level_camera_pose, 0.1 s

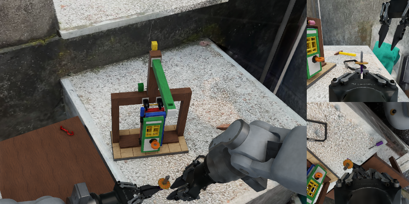R 96 725 430, -44 88 17, -33 2 -94, 29. L 66 793 480, 89 18 42, 43 0 -90, 6. Camera 869, 5 69 72, 100 -7 0
R524681357456588517467502406029 L516698370589518542543500410006

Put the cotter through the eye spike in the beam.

R523687350462589526445501416029 L516698370589518542543500410000
